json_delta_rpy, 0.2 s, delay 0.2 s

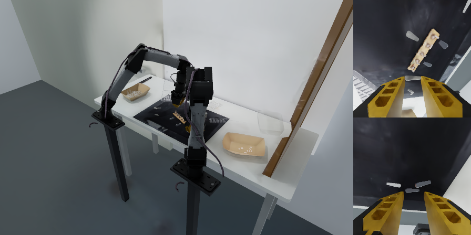R 212 -145 25, 0 -4 -100, 23 -97 4, 37. L 306 46 65, -18 0 -98, -95 -25 17, 29. Camera -539 -682 777, 61 54 -58, 66 -75 -1

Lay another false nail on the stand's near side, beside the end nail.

{"right": {"position": {"x": 0.2, "y": -0.5, "z": 0.0}, "rotation": {"roll": -0.1, "pitch": 0.2, "yaw": -0.1}}, "left": {"position": {"x": 7.0, "y": -10.7, "z": -10.2}, "rotation": {"roll": -1.8, "pitch": 0.5, "yaw": -6.1}, "grip": 0.27}}
